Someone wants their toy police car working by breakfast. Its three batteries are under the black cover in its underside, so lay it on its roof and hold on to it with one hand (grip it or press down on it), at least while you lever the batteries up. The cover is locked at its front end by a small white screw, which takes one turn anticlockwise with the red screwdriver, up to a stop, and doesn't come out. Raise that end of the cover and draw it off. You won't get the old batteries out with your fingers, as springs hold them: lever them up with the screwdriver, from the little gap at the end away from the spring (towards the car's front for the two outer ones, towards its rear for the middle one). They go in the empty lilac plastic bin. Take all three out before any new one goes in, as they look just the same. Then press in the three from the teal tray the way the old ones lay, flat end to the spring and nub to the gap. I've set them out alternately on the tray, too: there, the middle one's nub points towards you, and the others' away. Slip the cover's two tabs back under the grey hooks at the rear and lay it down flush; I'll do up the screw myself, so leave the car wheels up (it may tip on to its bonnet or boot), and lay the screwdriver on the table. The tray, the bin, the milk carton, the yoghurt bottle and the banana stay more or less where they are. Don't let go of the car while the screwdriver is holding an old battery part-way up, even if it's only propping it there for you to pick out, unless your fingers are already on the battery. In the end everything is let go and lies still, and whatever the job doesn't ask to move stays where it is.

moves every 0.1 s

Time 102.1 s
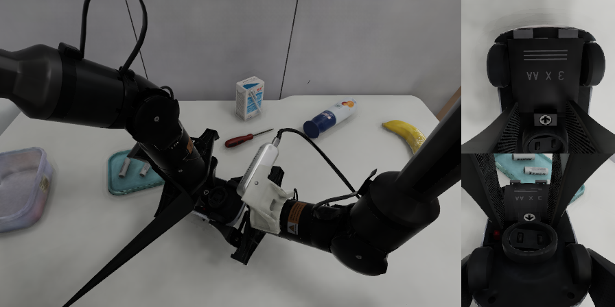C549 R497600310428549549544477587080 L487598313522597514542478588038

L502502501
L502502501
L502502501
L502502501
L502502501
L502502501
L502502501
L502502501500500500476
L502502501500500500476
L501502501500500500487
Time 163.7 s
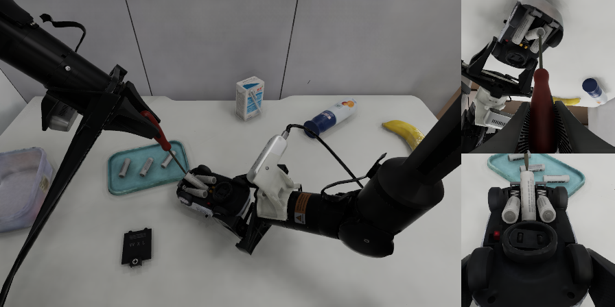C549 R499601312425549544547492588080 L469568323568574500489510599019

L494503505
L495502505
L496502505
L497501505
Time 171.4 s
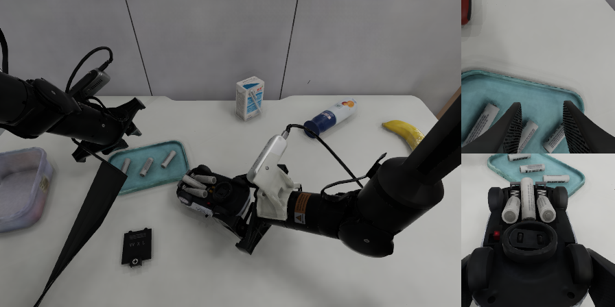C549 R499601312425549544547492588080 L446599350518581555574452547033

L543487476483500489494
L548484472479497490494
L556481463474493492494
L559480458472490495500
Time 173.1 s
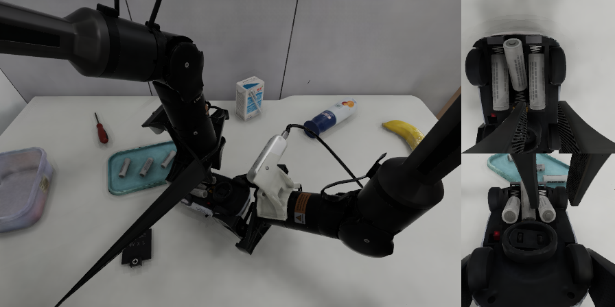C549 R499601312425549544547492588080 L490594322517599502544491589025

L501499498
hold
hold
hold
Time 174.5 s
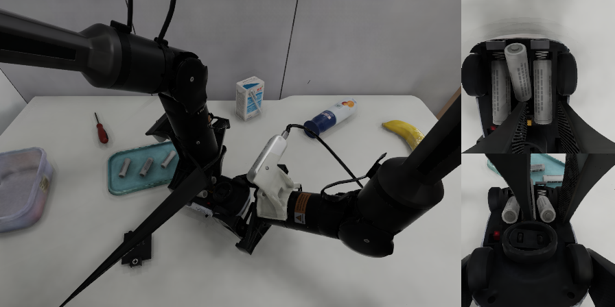C549 R499601312425549544547492588080 L490599321515599501545493589025

L500503500
L500502500
hold
hold
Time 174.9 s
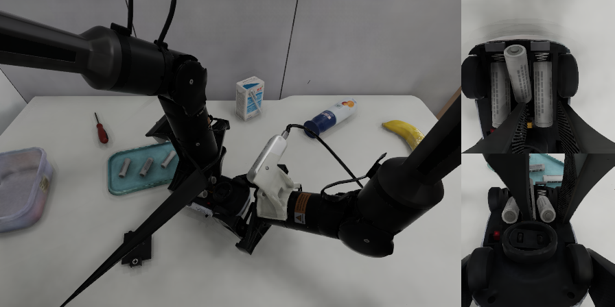C549 R499601312425549544547492588080 L490600321515599501545492589025

hold
L500500500500500500475
L500500500500500500475
L500500498500500500485
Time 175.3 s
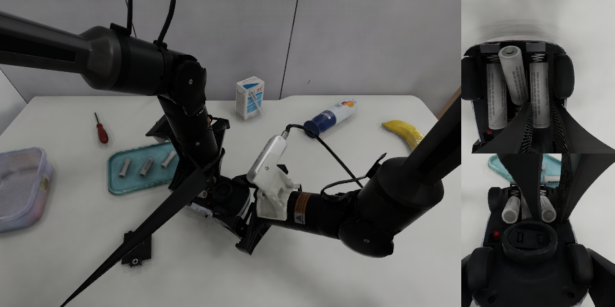C549 R499601312425549544547492588080 L490600321516599502545491589016

L500500498499500500486
L499500498499500500486
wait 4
L500498499
L500497498
L500497498
L500497499
L500497499
L500497498
L500498498
L500498499
L500498499
L500498499
L500498499
L500498499
L500498499
hold
hold
hold
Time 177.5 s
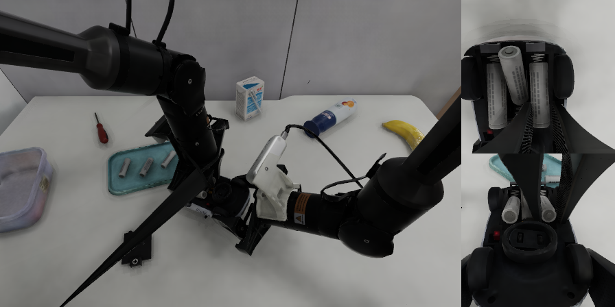C549 R498601312425549544546492588080 L490600321516599501545492589016

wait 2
L500499500501500500514
L500499500501500500506
hold
L500504504
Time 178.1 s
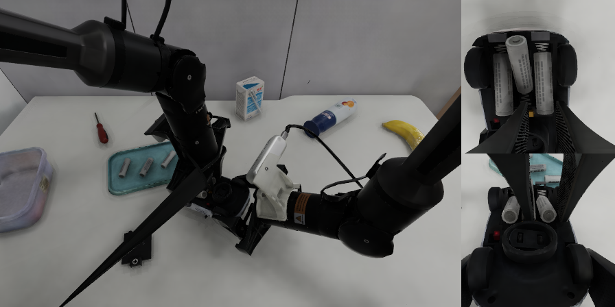C549 R498601312425549544546492588080 L491598320516599501546492589022

L499506505
L499506505
L498506504
L498505504
L499503504
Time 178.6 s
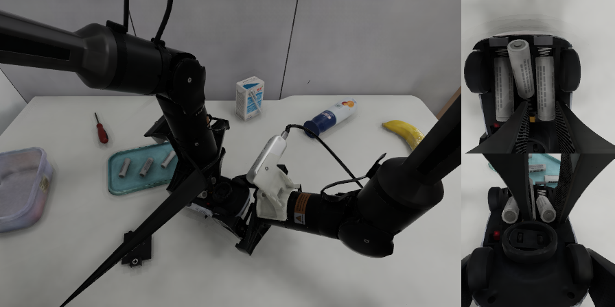C549 R499601312425549544546492588080 L490599320516599501545492589021

L500501503
hold
hold
hold
hold
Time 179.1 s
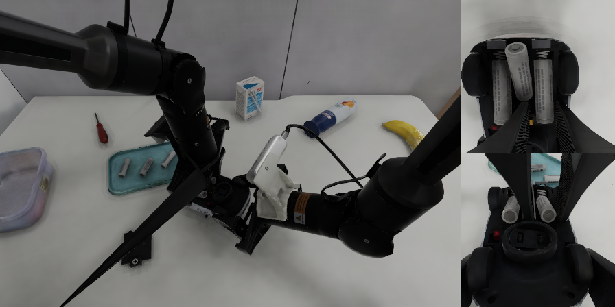C549 R499601312425549544546492588080 L490599320516599501545492589021

L500500500500500500479
L501500500500500500479
L500500500500500500488
L500500500500500500489
L500500500500500500489
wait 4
L500490500
L499479500499499500490
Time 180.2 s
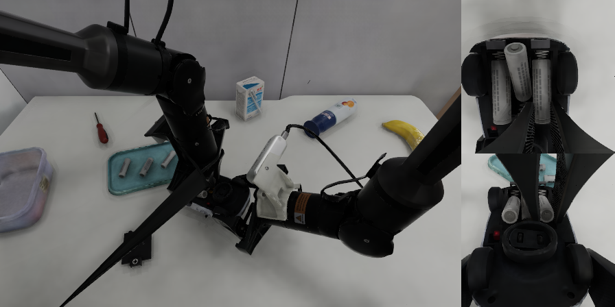C549 R499601312425549544546492588080 L490599321516599501544492589012

L485475502498497501490
L471474504498496501490
L452478506497496503490
L438483506496496504490
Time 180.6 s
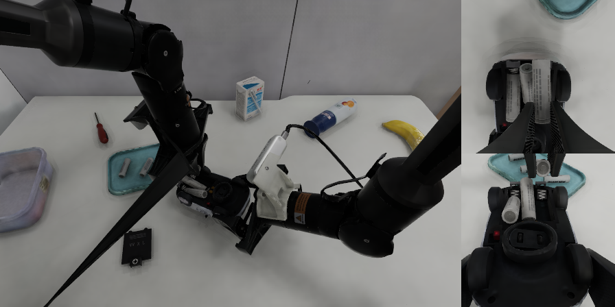C549 R499601312425549544546492588080 L481592323515599501539494592012

L430488505495496505490
L428491504496496505490
L427492504497496505490
L427493503497496505490
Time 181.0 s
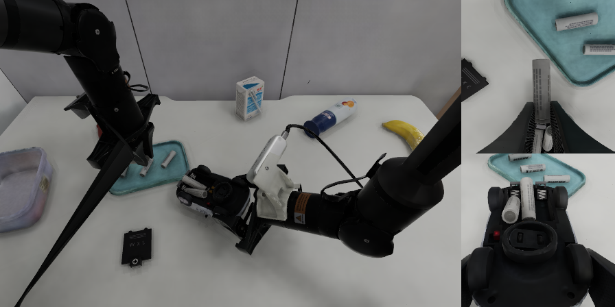C549 R499601312425549544546492588080 L456590326510600498532499595012

L427494503498497505490
L427495502498497505490
L427495501499497505490
L428496500499496505490
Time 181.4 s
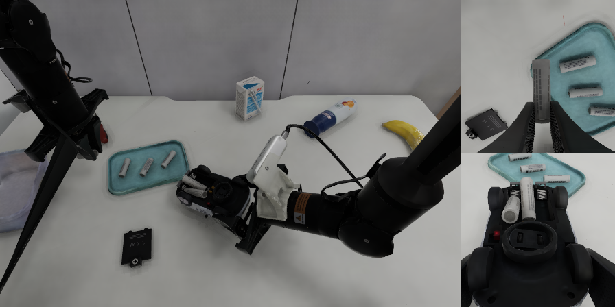C549 R499601312425549544546492588080 L432589329505600497526502597012

L428497500500496504490
L428498500501496504490
L428502499501496504490
L429506500502496503490
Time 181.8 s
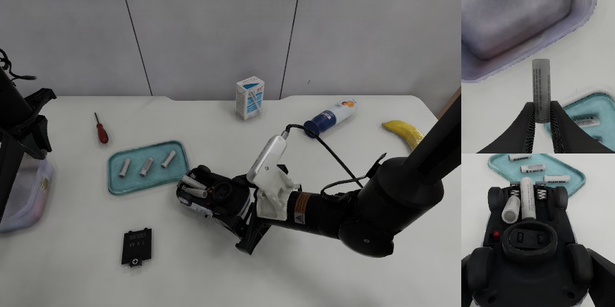C549 R499601312425549544546492588080 L408589329501600497518502598012

L436513500502496502490
L443520502503497501490
L465529503
L484537503
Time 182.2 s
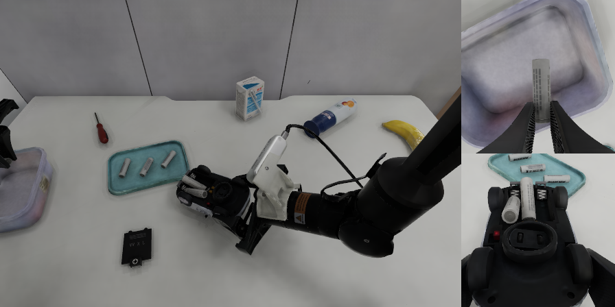C549 R499601312425549544546492588080 L390596328499600499514501599012

L497541502
L501540502
L501526502
L501512502
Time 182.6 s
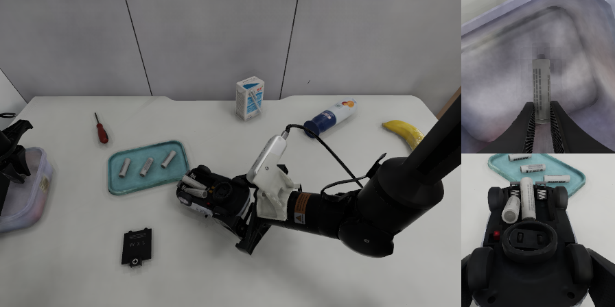C549 R499601312425549544546492588080 L390608328499600499514501599012

L502503502
L502500501
L502500500
hold
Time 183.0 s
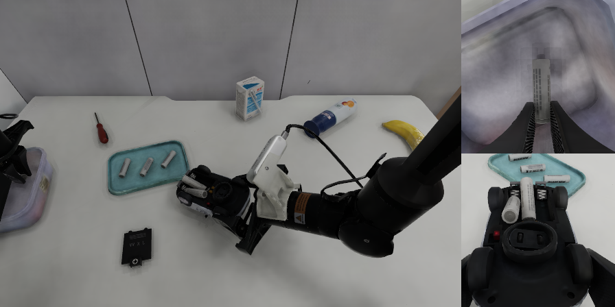C549 R499601312425549544546492588080 L390608329499600500515500599013

hold
hold
hold
hold
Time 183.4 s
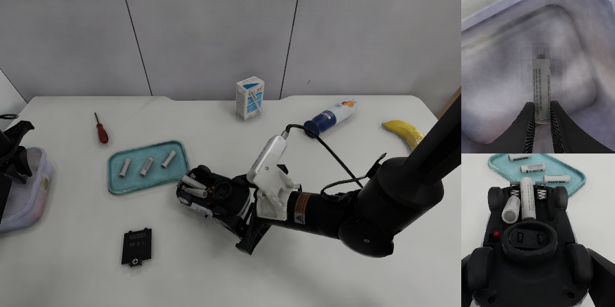C549 R499601312425549544546492588080 L390609328499600500515500599013

L500499501500500500515
L500499501500500500515
L500499501500500500511
hold
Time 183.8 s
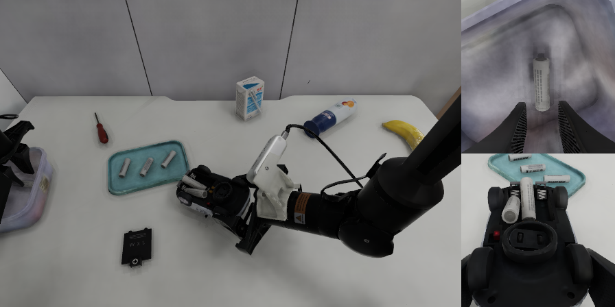C549 R499601312425549544546492588080 L390609328499600500515500599026

hold
hold
L500484500
L500468500
L515456498500501500500
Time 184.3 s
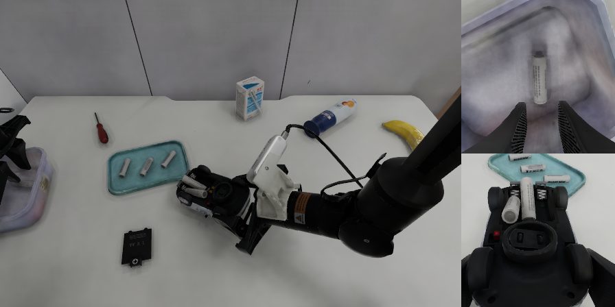C549 R499601312425549544546492588080 L390603329499600501515499599026

L529453495499503499500
L551465492497505498500
L565477490496506497500
L574487489496506497500
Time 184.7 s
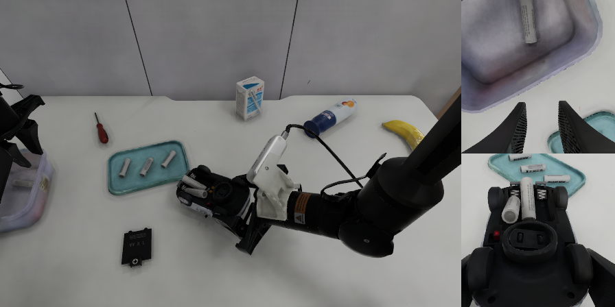C549 R499601312425549544546492588080 L407592328501600500522500597026

L577493485496506496500
L577496482496505496500
L576497481496505496500
L575497481497505496500
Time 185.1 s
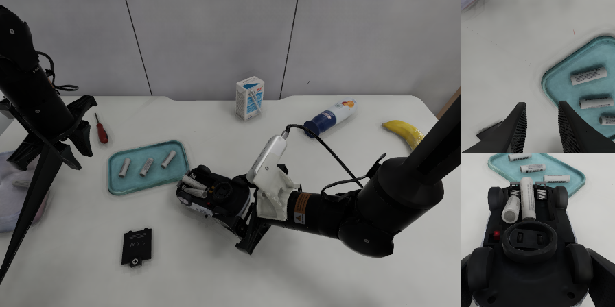C549 R499601312425549544546492588080 L433590325505600498531501595026

L575497481498506495500
L575496481500506495500
L575496482501505495500
L576498484502505495500
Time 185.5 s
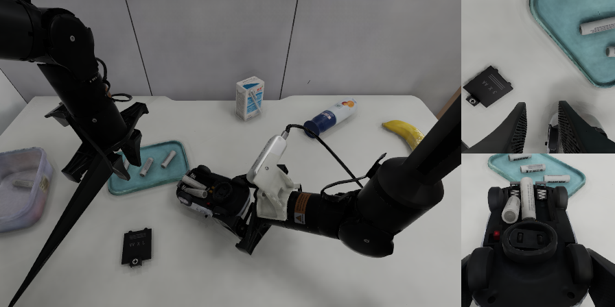C549 R499601312425549544546492588080 L458589318510599496539500592026

L576500485503505495500
L571504487504505495500
L567506488504504495500
L548513493503502497500
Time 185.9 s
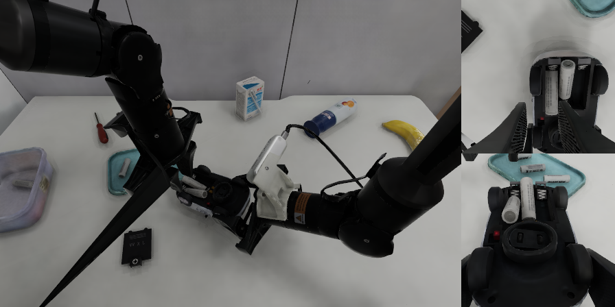C549 R499601312425549544546492588080 L480590314515599499545494589026

L532519497503501498500
L516516501
L507509502
L502505501
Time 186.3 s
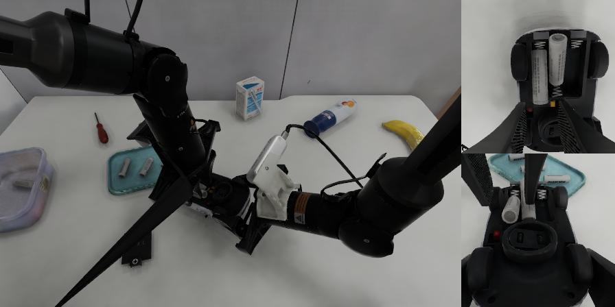C549 R499601312425549544546492588080 L486594313516599501546491589026

L500503500
L500503500
L500503500
L500503500
L499502500
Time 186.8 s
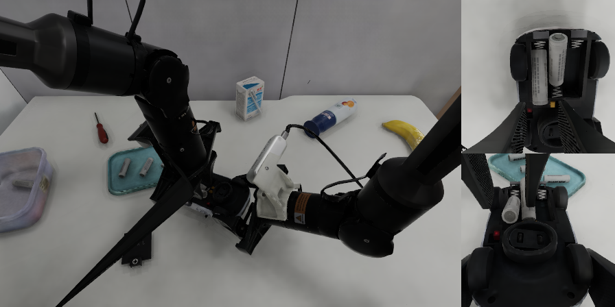C549 R499601312425549544546492588080 L487594313516599501545491589026

hold
hold
hold
L499508499499500500500
L499514499498500501500
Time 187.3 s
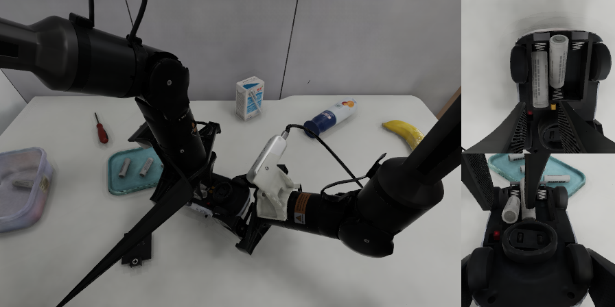C549 R499601312425549544546492588080 L486596313516599501545492589026

L500516499
L500514500
L500508501
L501504501
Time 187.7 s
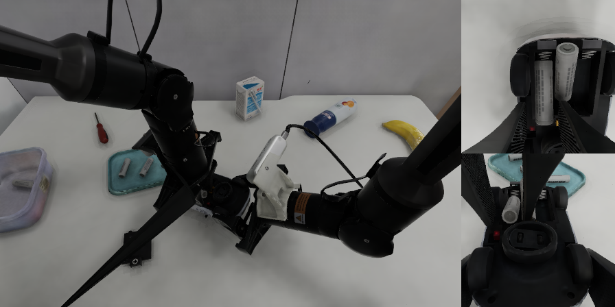C549 R499601312425549544546492588080 L486600313514599500545493589026

hold
hold
hold
hold
L500500500500501499475
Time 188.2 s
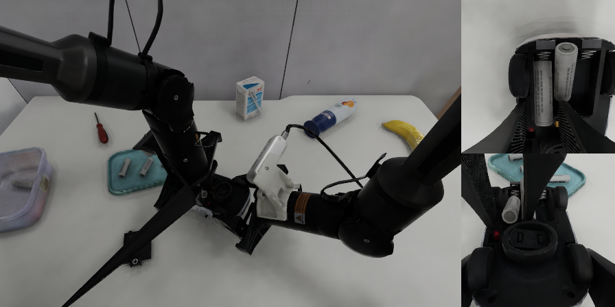C549 R499601312425549544547492588080 L486600313515599500546493589021

L499500500500500499475
L500499500500500499485
L500500500500499500485
L500500500500499500485
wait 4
L500500500500500500514
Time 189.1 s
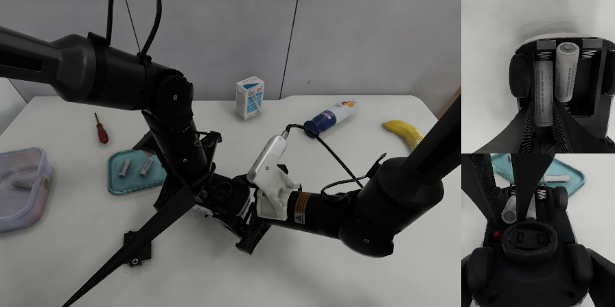C549 R499601312425549544547492588080 L486600313515599500546493588017

hold
hold
L500499500500500500492
L499500499500500500491
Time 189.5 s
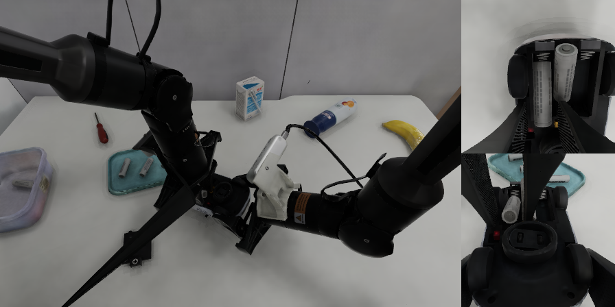C549 R499601312425549544547492588080 L486600313515599500546493589023

L500500499500501500495
hold
hold
hold
L500499500
L500498500
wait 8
L500498500
L500497500
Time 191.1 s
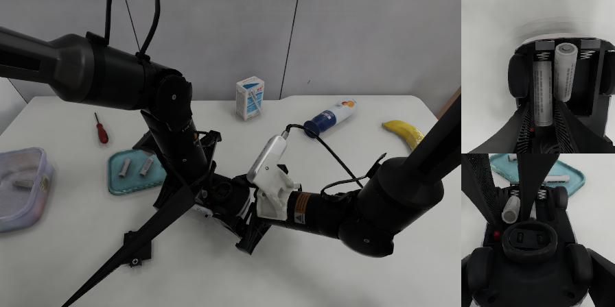C549 R499601312425549544547492588080 L486600313516599501546492588020

L500497500
hold
hold
hold
hold
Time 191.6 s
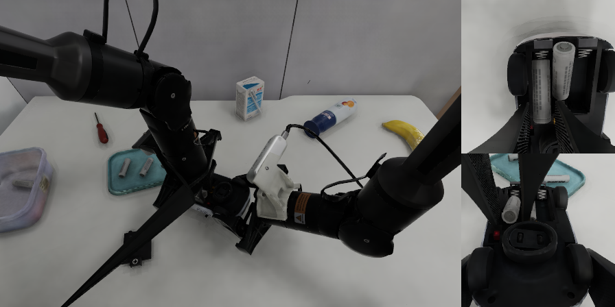C549 R499601312425549544547492588080 L486599314516599501546492588020

L500500499499500501480
L500500500500500500480
L500500499500500500489
L500500500500500500489
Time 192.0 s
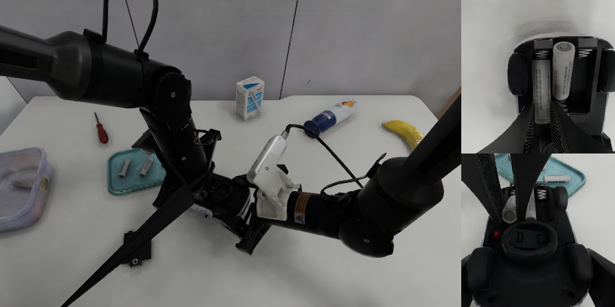C549 R499601312425549544546492588080 L486599313516599501546492588012

L500501500500499500489
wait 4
L499490499
L497480498
L479476500498499501490
L463478502497497503490
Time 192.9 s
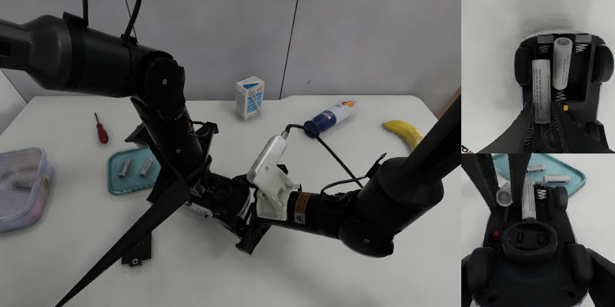C549 R499601312425549544546492588080 L484594313516599501545492589012

L442484506496495505490
L430489507495494506490
L424493507496494506490
L422495507496494506490
